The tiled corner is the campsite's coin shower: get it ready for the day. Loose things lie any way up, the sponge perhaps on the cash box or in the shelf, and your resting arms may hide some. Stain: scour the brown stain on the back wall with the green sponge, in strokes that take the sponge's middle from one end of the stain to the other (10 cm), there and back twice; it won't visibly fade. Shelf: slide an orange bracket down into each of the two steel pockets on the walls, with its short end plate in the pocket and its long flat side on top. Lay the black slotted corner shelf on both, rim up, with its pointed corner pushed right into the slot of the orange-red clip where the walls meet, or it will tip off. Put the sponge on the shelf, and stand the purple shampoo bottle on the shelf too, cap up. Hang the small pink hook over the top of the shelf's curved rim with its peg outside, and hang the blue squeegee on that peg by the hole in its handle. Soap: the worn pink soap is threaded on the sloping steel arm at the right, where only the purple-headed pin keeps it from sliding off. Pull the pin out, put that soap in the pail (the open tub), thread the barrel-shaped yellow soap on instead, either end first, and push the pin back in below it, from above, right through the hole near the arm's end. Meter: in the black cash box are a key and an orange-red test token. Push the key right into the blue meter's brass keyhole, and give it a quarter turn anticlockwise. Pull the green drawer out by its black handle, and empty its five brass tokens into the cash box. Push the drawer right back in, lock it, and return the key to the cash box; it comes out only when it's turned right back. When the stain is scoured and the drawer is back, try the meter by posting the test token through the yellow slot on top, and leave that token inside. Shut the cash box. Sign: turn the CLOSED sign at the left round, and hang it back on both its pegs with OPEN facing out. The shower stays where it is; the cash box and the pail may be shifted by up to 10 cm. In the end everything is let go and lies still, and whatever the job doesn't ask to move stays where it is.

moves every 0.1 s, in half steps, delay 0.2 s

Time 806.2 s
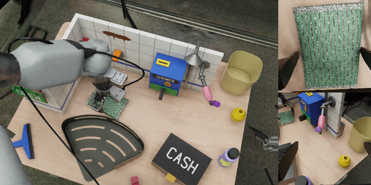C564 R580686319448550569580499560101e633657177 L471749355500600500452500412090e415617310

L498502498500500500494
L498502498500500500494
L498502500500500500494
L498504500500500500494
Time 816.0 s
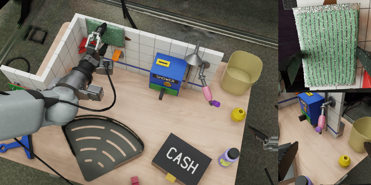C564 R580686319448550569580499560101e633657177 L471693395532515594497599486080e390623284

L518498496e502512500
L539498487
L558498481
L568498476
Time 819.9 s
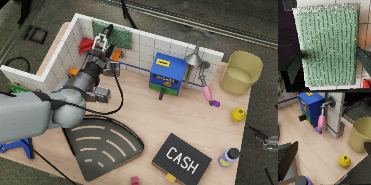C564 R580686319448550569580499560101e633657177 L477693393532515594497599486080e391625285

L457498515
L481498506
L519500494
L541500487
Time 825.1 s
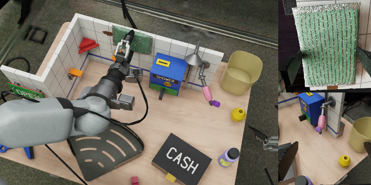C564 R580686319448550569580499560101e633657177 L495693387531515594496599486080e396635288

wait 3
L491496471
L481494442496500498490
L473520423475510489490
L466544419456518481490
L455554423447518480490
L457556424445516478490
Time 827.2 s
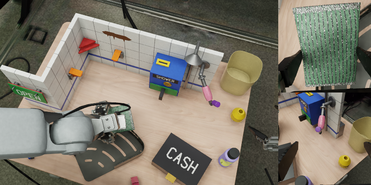C564 R580686319448550569580499560101e633657177 L479729328517590539522535409080e390611283

L472536435449460514490e581446571
L491554455462472506490e569486558
L491570477482488504490
L491574495496498504490
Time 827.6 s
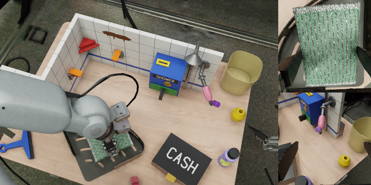C564 R580686319448550569580499560101e633657177 L476737311502600502546501411080e407598303

L491544495
L496514498e519496512
Le513490507
hold
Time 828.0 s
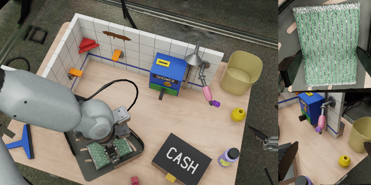C564 R580686319448550569580499560101e633657177 L475746310501600500547500412080e414601308

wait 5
L500502500
L498506500
L498508498e530480517
L498508498e541474519
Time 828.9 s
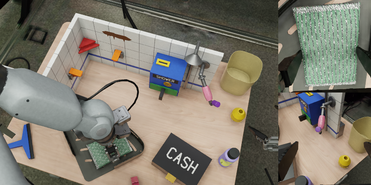C564 R580686319448550569580499560101e633657177 L475747311500600500547500412080e416600309

L494506501500500500490
L496506500
L500500500
hold
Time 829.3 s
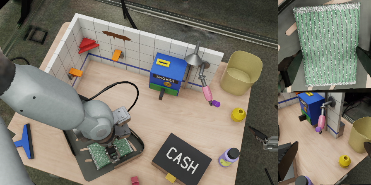C564 R580686319448550569580499560101e633657177 L475748310501600500547500412080e420598312

L500498500
hold
L500500500500500500521
L498500500500500500521
L500500498500500500517
L500500498500500500505
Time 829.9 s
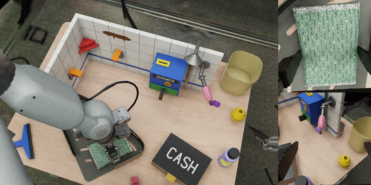C564 R580686319448550569580499560101e633657177 L475748310501600500547500412089e420598312

hold
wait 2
L498476500
L498452500
L502432514500512500460e506428483
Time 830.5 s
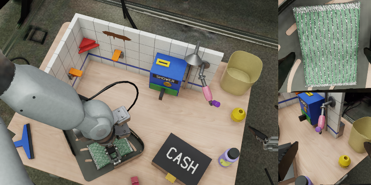C564 R580686319448550569580499560101e633657177 L474746310501600500547500412100e420595311

L501424526500524500460e522408483
L493446557504540502460
L490474570502552500460
L487488578502556502465e570452514
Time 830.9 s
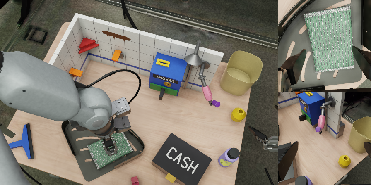C564 R580686319448550569580499560101e633657177 L475733315501600500530499405059e423583309

L486490584502556504478e578456517
L481490583502556504492
L486490584502554502500
L490494552502530502500
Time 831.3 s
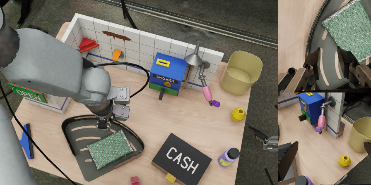C564 R580686319448550569580499560101e633657177 L473731330501600499487499401025e433575310

L494498521502506502500
hold
hold
hold
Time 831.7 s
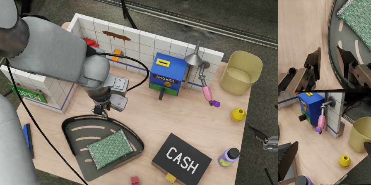C564 R580686319448550569580499560101e633657177 L472730336500600500475500403025e437575312

L494524501
L492544501
L492540501
L498532502500498502500
L500528504
L502526502
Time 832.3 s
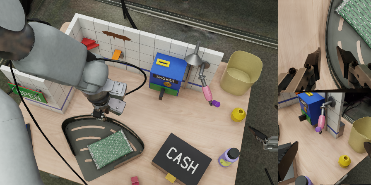C564 R580686319448550569580499560101e633657177 L470737336500600500475499403025e438579314

L500520502
L502516502
L502514502
L502514502e494516503
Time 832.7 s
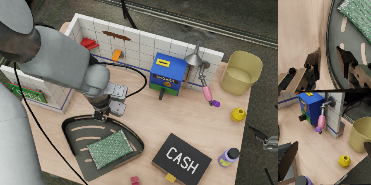C564 R580686319448550569580499560101e633657177 L470742336499600500476499403025e439583316

L502514504e494516503
L502514502
L502508502502500500475
L502504504502500500475
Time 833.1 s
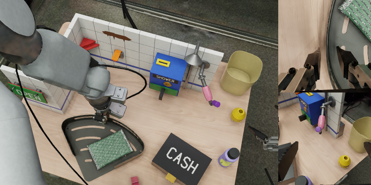C564 R580686319448550569580499560101e633657177 L470745336499600500476499403025e439586317

L502500502500502500486
hold
hold
hold
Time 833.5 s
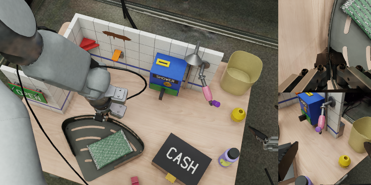C564 R580686319448550569580499560101e633657177 L470745336499600500475500403002e439586317

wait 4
L500488500
L500474500
L502456502
L500446500
L507442489500506500499
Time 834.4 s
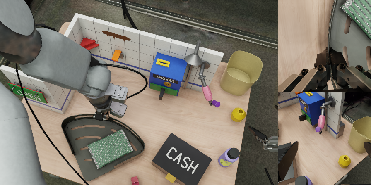C564 R580686319448550569580499560101e633657177 L471741336499600500475500403002e438582315

L514444478500512500499
L522448465500520500499e489458475
L527450459500524500499e493460475
L535450452500526498499
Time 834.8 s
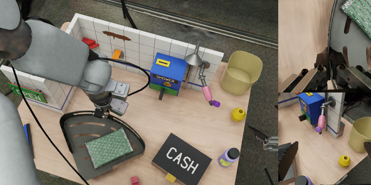C564 R580686319448550569580499560101e633657177 L473731333499600500468500405002e437575312

L533448454500528498499
L529452458500532498499
L526458463502534500499
L521464469500536500499
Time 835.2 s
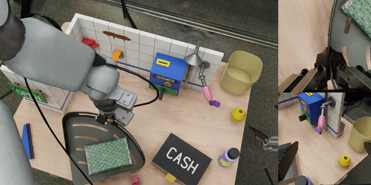C564 R580686319448550569580499560101e633657177 L479722325500600500450500413002e438566307

L519470474500538500499
L514474484502538500499
L512478482500538500499
L509482489500536500499e503486490
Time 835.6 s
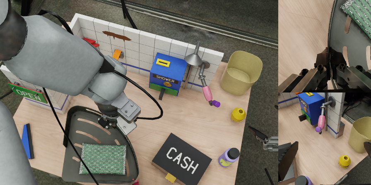C564 R580686319448550569580499560101e633657177 L483715319500600501428500430002e441560303

L507484491500536500499e501490492
L507486493500536500499
L505488495500538500499
L506490497500538500499
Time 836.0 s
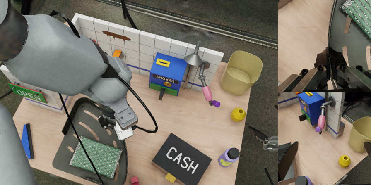C564 R580686319448550569580499560101e633657177 L484712317500600501412500453002e443557301

L504490498500536500499
L504492500500536500499
L504492500502536498499
L504494502502536498499e492498497
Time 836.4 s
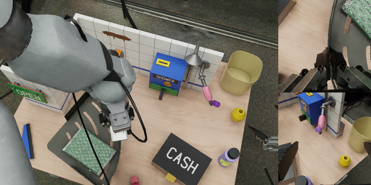C564 R580686319448550569580499560101e633657177 L485710316499600500402499480002e445554300

L502494500500536500499
L504494502500536500499
L504494504500536498499
L505492507500536498499
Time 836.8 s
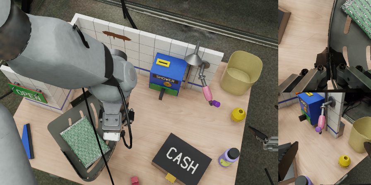C564 R580686319448550569580499560101e633657177 L485709316500600501400499508002e445554299

L503492512500536500499
L504494514502536498499
L504494514502536498499e480508500
L500494516500536498499
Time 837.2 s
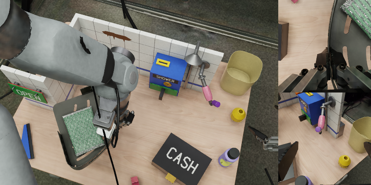C564 R580686319448550569580499560101e633657177 L485708317500600501407499536002e445554299

L502496520500536498499
L499496526500534498499
L498496530500534498499
L491498547500534498499e510500503
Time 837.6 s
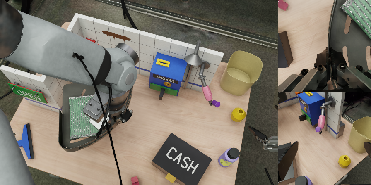C564 R580686319448550569580499560101e633657177 L484707321500600501421500561002e442555300

L488500556500534498499e523496505
L480502569502534502499
L482504571500532502499
L500516566500518500499e547512523
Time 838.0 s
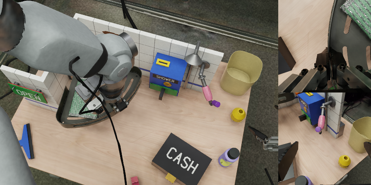C564 R580686319448550569580499560101e633657177 L483707330501600501441500581002e443556301

L517528562502506498499e572514528
L508520535
L497506512
hold
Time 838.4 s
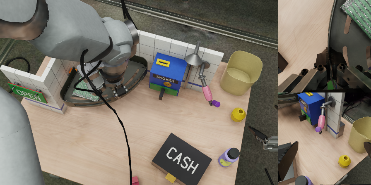C564 R580686319448550569580499560101e633657177 L483710342501600501451500587002e450559305

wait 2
L499498506498498500499
L497496512
L494498517e530492499
L491500513e536490498
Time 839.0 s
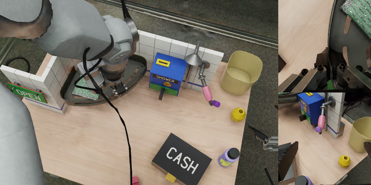C564 R580686319448550569580499560101e633657177 L483710344501600500451500587002e452559305

L491500511
L493500513
L495500513
L493500511
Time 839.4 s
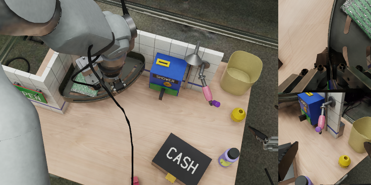C564 R580686319448550569580499560101e633657177 L482710346501600500451500587002e456559305

L493500513
L492502517e508502503
L494500517e510500501
L493500513
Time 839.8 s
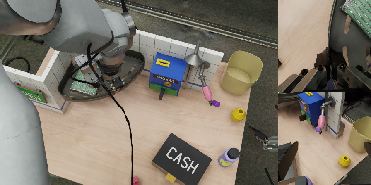C564 R580686319448550569580499560101e633657177 L481711347501600499451501587002e456559306

L494500515
L494500515
L494500515
L493500513
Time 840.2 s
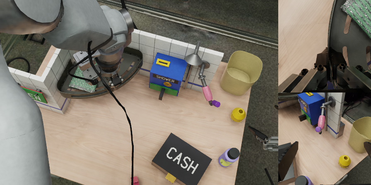C564 R580686319448550569580499560101e633657177 L480711350501600500451501587002e457560306

L493500513
L490500515
L488500516
L486502520
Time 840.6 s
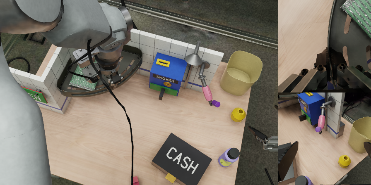C564 R580686319448550569580499560101e633657177 L480711351501600499451502587002e457560307

L500500500500500500499
hold
hold
hold
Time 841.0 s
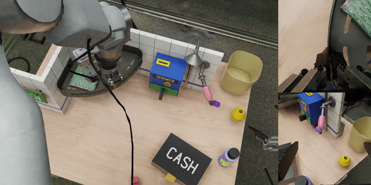C564 R580686319448550569580499560101e633657177 L480711351502600498451503587002e457561307

hold
L498500502500500500514
L498500502500500500514
L498500502500500500511
hold
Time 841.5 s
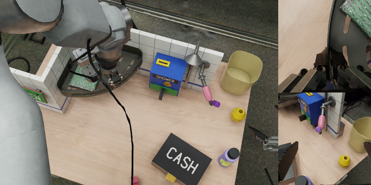C564 R580686319448550569580499560101e633657177 L480711352502600499451502587012e457560307

hold
hold
hold
R497542474500498504467 L502474498
R494582450501496506467 L500444498
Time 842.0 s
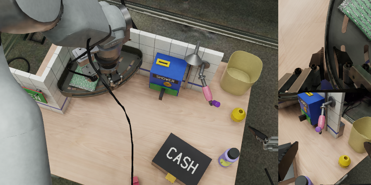C564 R580686319448550569580499560101e633656176 L479711352502600499451502587014e457560307

R487606425497490506476 L509438475496486502529
R485596419498484504493 L516446448493472505529
R491598421496488500500 L526494410487456506520
R495602424496496498500 L529536390483444508506
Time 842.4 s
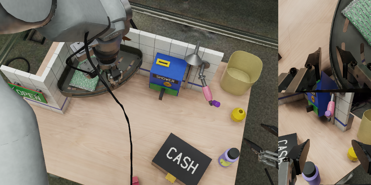C564 R578699309443547567576500565069e630655169 L480701348501600496444504583031e457555303

R498606432496506496500 L525558370477444511500e558514513
R505612439494516497500 L525558372477444513500
R502566464496512498500 L523558372479442512500
R498524484 L522558375479442512500e515534526
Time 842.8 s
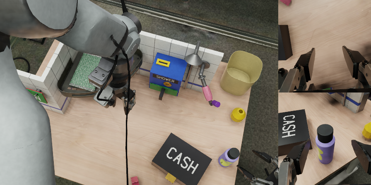C564 R578720296444549567576499565069e626654161 L487707327500599484415509551043e464554302

R502498504 L517558371477442513500e482544538
R502498504 L529556370479442507500
L529554368479442509500
L523554366477442511500e465570546
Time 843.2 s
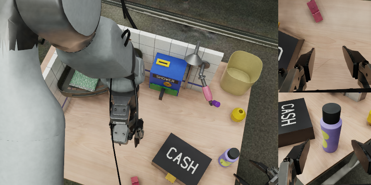C564 R577726292446550567578500563069e623654157 L494720300505595470400506501043e469562308

L510532416485470508500e454550534
L508506463492492499500
L506500497
hold
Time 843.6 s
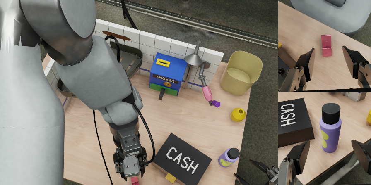C564 R578726292446550567578500562069e623654157 L497727283509592462403500476043e466571314

hold
hold
R484514520500506500500 L501520488
R472526535500510500500 L502536482500502502500
R464526534500510502500 L501536476e480548522
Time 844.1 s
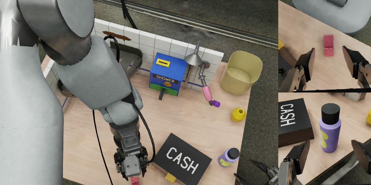C564 R578726293447550568579500561069e623655158 L497728283510592462403501475043e465572314

R473522529 L506530483e464546522
R478520523 L508524485
R488516519 L507520487
R490514515 L505518491
